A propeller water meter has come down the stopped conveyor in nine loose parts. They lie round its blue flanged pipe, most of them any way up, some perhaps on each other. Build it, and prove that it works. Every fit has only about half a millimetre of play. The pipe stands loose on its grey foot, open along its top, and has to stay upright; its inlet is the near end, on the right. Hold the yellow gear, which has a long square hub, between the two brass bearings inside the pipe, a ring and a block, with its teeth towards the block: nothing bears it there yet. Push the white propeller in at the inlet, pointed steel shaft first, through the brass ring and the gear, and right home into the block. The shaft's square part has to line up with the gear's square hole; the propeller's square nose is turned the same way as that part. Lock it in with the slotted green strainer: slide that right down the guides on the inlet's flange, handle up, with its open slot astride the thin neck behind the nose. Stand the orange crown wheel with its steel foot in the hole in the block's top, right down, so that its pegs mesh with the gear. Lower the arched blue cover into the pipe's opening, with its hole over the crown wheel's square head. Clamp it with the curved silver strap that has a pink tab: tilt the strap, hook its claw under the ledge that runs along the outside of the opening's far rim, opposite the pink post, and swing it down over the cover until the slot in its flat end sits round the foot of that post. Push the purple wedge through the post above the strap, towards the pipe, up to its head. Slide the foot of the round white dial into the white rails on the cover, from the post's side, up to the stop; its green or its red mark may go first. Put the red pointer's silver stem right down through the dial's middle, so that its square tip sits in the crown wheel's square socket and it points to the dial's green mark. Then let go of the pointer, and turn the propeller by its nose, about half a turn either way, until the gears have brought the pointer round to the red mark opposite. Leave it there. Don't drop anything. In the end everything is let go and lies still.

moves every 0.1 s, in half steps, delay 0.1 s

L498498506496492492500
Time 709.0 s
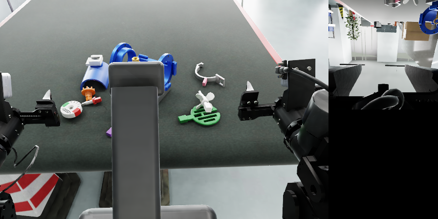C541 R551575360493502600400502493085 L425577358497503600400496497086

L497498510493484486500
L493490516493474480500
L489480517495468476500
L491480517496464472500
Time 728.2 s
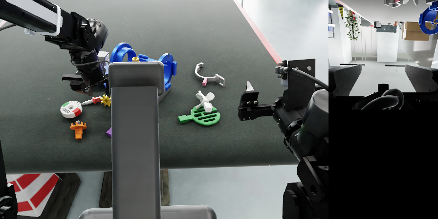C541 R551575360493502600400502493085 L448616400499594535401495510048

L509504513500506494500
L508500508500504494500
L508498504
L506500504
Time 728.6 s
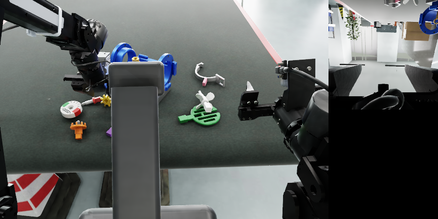C541 R551575360493502600400502493085 L448617401501594535401497511048

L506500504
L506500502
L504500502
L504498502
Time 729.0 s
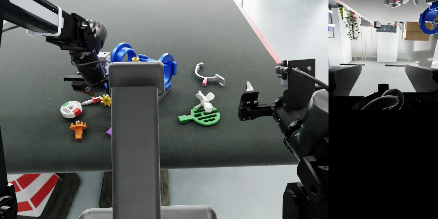C541 R551575360493502600400502493085 L449617402502594535401498512048

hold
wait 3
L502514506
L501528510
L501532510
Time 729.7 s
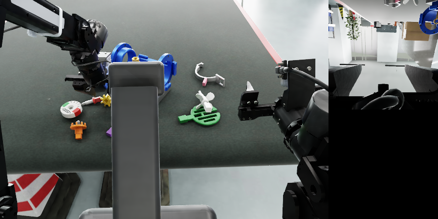C541 R551575360493502600400502493085 L449620403503594535401498512048

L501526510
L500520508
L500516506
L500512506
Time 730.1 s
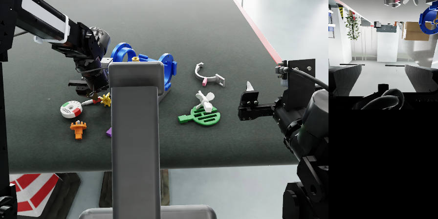C541 R551575360493502600400502493085 L449624404503594535401498512048

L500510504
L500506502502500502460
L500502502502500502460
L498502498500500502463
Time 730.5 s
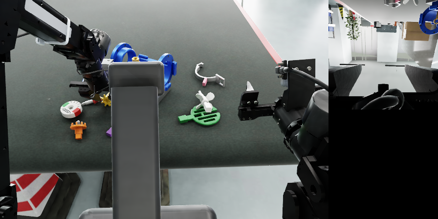C541 R551575360493502600400502493085 L450625405503593536401498512038

L498502498498500502463
L498502498498500502463
L498486496
L498470494
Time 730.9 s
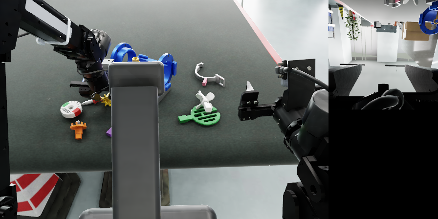C541 R551575360493502600400502493085 L450624404502594534401498512038

L498444492
L498428492
L498452492
L498482494
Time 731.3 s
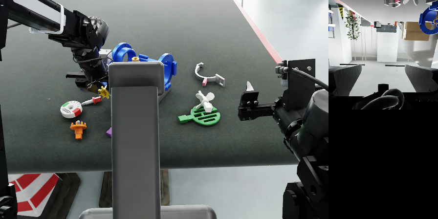C541 R551575360493502600400502493085 L450614404503593536401498512038

L498500494
hold
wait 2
L499500486502510500490
L498502472504522500490
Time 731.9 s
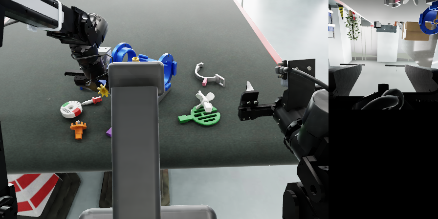C541 R551575360493502600400502493085 L449615401503594534401497516038

L496500466506532500490
L496498464508538500490
L496500462510540501490
L498500462510540501490
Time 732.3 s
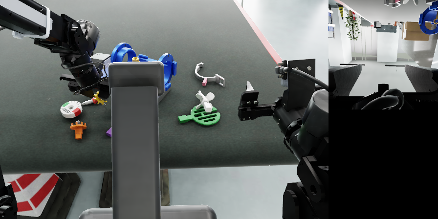C541 R551575360493502600400502493085 L448615394509593536406496534038

L500510472508534500490
L501518478506530500490
L503514490504518498490
L504514500504508496490
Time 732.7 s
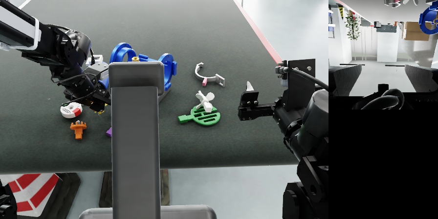C541 R551575360493502600400502493085 L447619389514592536414494550038

L506516506504502496490
L504520502
L504512502
L504510502
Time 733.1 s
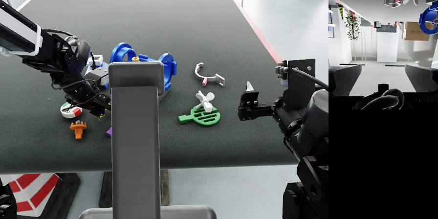C541 R551575360493502600400502493085 L447622389514592537414493550038

L504512502
L504510500
L504510502
L504510502
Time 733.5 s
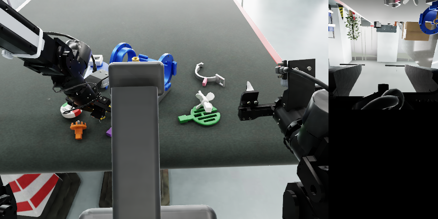C541 R551575360493502600400502493085 L447623389515592537414493550038

L504510500
L504508500
L504506502
L504504502
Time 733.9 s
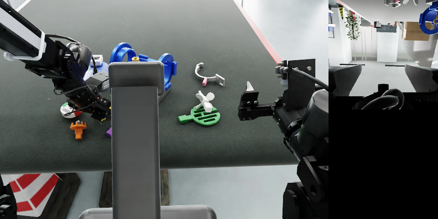C541 R551575360493502600400502493085 L447625389515592537414493550038

hold
hold
hold
hold
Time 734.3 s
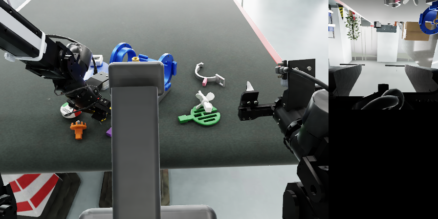C541 R551575360493502600400502493085 L448625390515591538414493551038

hold
hold
hold
L500500498500502500514
L500500498500502500512
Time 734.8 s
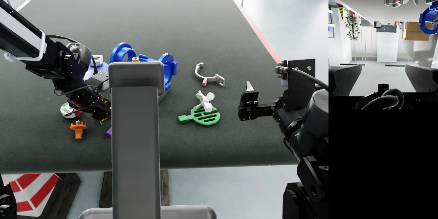C541 R551575360493502600400502493085 L448625390516591538414494551039

L500500498500500500510
hold
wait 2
L496486496
L495472490
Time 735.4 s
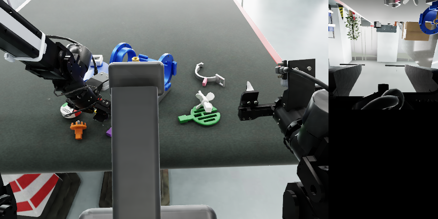C541 R551575360493502600400502493085 L448624389516591538414494551049

L493456488496500504500
L493450486492500506500
L502460500483498509500
L509474513477498513500
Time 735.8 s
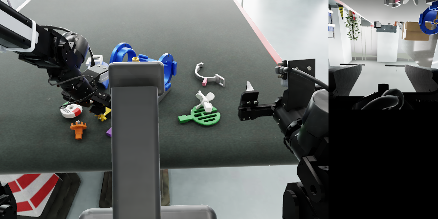C541 R551575360493502600400502493085 L448615390513594533415494552049

L513488517471498514500
L511494513471496516500
L506496504479496513500
L502508498486498507500
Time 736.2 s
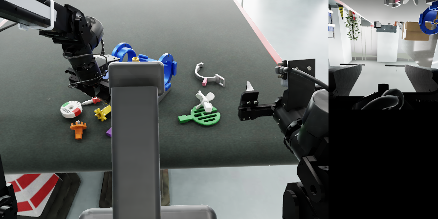C541 R551575360493502600400502493085 L451614393506598521415494552049

L498516500492498504500
L500518502494498504500
L500514504
L502512506
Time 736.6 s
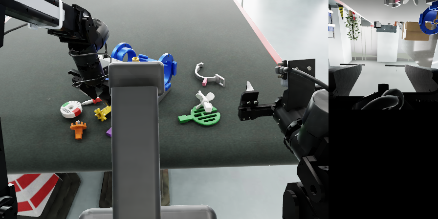C541 R551575360493502600400502493085 L451617393504599516414495551049

L502514506496500504500
L502510506
L500506502
hold
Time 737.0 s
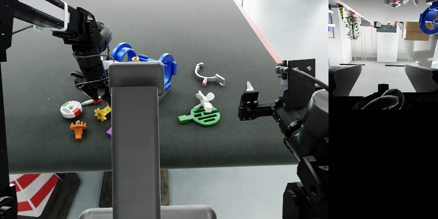C541 R551575360493502600400502493085 L451619394503599515415495552049

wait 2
L500516502
L500530504498498504500
L502532504
L502528504
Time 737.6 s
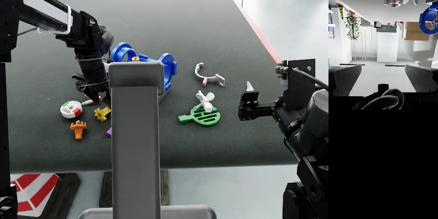C541 R551575360493502600400502493085 L451623395502599514414494551049

L502522504
L500520502
L500516500
L500512502
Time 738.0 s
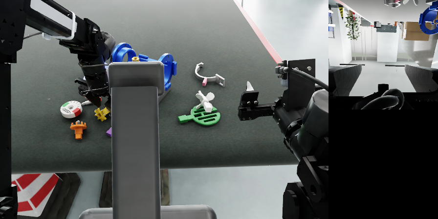C541 R551575360493502600400502493085 L451626395502599514414494551049

L500508500498500502460
L500504500498500502460
L500502500500500502464
L500500500500500500476
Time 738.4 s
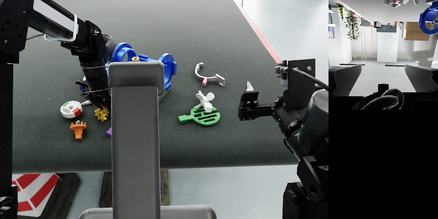C541 R551575360493502600400502493085 L451627395501599514414494551025

L500500500500500500476
L500500498500500500476
L500484498
L500468498
L500442498
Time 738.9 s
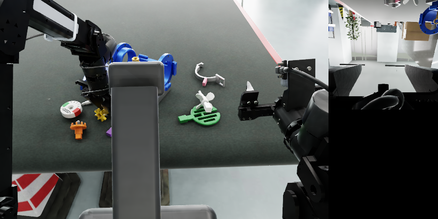C541 R551575360493502600400502493085 L451625395501599513414494551025

L500428498
L498452496
L498482494
L498498494
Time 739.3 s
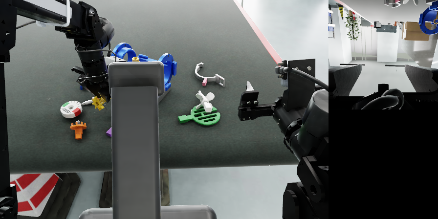C541 R551575360493502600400502493085 L451616395501599514414493551025

hold
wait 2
R481518511490500501500 L508482504502510500490
R465536524480500503500 L517466513506522500490
R460542530476504503460 L523458519508530498490
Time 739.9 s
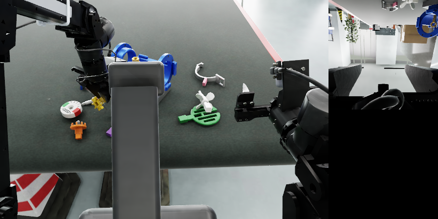C541 R547581362490511599401501490085 L452614396501599515417493555025

R462534532480508505460 L525458517508532498490
R466522528486508505464 L519468513506526498490
R466522530486506505483 L521470513506528498490
R460530534482506507493 L523468515508530498490
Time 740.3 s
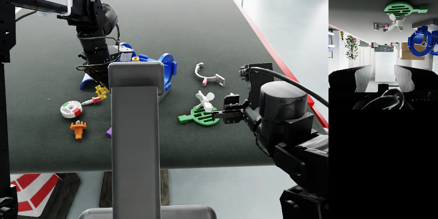C541 R539589367493527596400500492036 L456607399504598519428490568025

R460530530482504507500 L523472513508528498490
R460532530480504507500 L523472513506528498490
R456538531478504507500 L525470516506530498490
R460536528480504505500 L523474515506528498490
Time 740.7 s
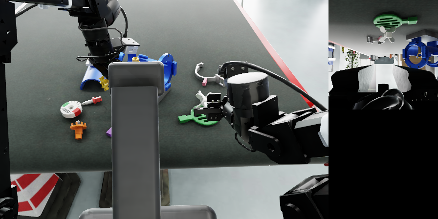C541 R530597373492543590400497493035 L460601402508597523440486579025

R462538526480504505500 L525478514506532498490
R458544530476504505500 L529474518508538498490
R473532516482504503500 L533472522510542497490
R492514504492502502500 L535472520508542496490
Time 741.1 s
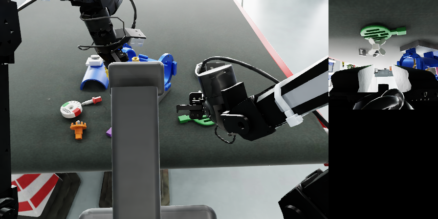C541 R523604378493554584400494495035 L465596406514595526458482589025

R502506498 L535476520508542498490
L535478518508542498490
L535480518508544498490
L533480518508544498490
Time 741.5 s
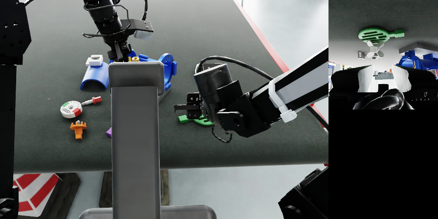C541 R523604378493554584400494496035 L472590411522594528484475596025

L533482518510542499490
L535484518508542498490
L535486518508544498490
L533490516508544498490
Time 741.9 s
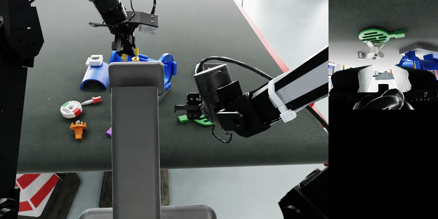C541 R523605378493555584400494496035 L477587415528592528506469595025

L533492514508542498490
L535494516508542496490
L535500514506542496490
L531504514506542498490
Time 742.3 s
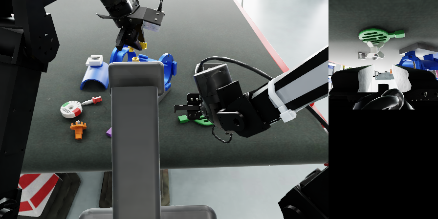C541 R523605378493555584400494496035 L483584419536590526528463588025

L524520507504532498490
L518530501502524498490
L516530503502516498490
L514520503502510498490
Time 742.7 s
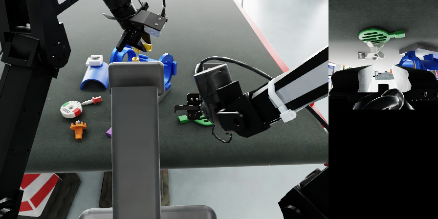C541 R523605378493555584400494496035 L486588421539589523542460582025

L512518501500506498490
L508518500
L506520500
L504518500
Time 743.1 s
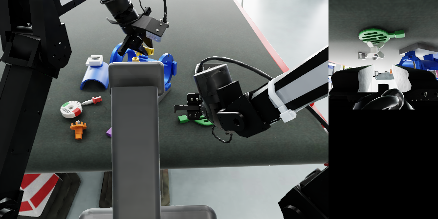C541 R523605378493555583400494496035 L486592420539590522544461581025

L506512500
L506508500
L506504500
L506500500
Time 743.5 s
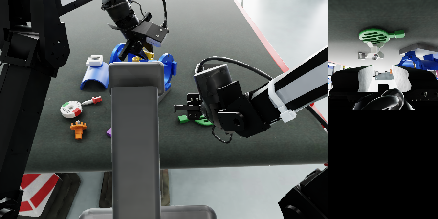C541 R523605378493555583400494496035 L487594421539589522543461581025

L504496500
L504496500
L504498498
L504498498
hold
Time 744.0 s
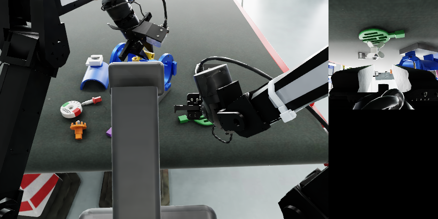C541 R523605378493555584400494496035 L487594420540589522544460581025

hold
hold
hold
hold
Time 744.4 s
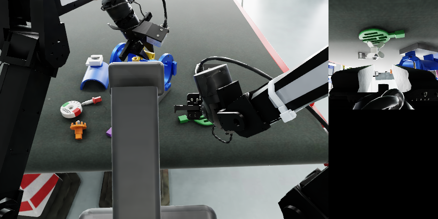C541 R523605378493555584400494496035 L487594421540589522544460581025

R512518505
R523536509
R521542517
R512536527504496504500
R502524532506496504500
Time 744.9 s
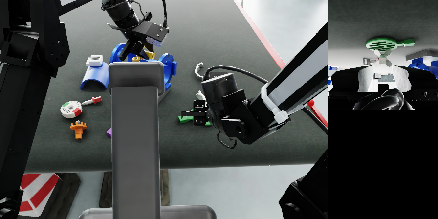C541 R529613380495556583400494499035 L487594420540589522544460581025

R494516532504496502500
R490508527504496502500
R493506522
R493504516
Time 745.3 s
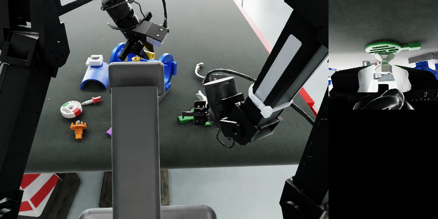C541 R529617385495555584400493498035 L487594420540589522544460581025

R491502514
R491502510502496500465
R494500504500496500465
R496498502500496500480
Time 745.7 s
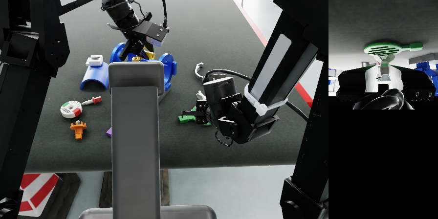C541 R528617387494554584400493497015 L487594420540589522544460581025

R496498502500498500486
R496498502500498500486
R496498502500498500486
R496484498
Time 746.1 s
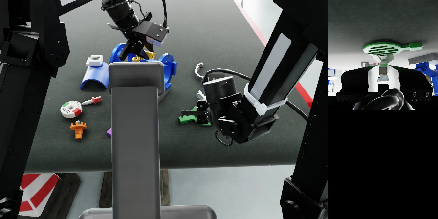C541 R528617387494555584400493497015 L487594420540589522544460581025

R496468494
R499452488
R499444480
R501464486
